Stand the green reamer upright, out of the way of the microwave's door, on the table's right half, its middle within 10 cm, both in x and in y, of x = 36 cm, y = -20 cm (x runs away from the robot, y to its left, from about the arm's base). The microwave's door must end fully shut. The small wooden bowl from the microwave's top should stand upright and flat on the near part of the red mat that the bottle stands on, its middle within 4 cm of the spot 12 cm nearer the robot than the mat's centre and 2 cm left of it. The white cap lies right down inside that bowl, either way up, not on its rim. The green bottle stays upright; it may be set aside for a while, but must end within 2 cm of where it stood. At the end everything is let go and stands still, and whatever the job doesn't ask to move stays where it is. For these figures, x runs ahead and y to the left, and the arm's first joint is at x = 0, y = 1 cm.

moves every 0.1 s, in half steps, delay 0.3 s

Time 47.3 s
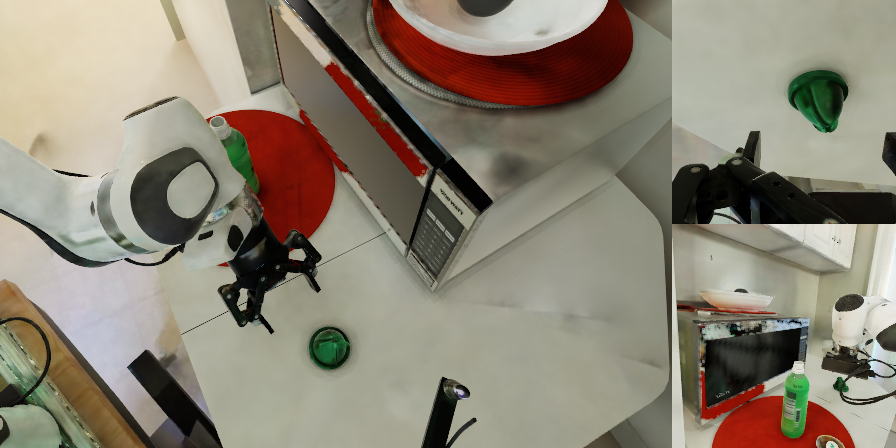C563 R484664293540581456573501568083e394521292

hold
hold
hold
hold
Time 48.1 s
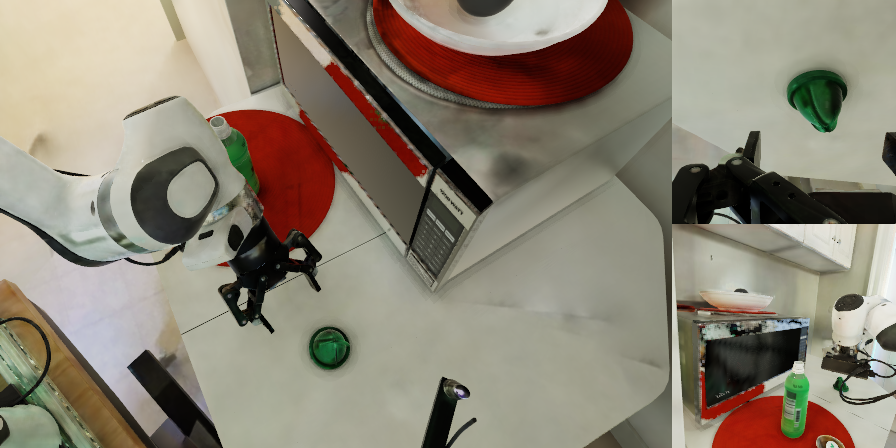C563 R485664293540581456573500568083e394521292

done
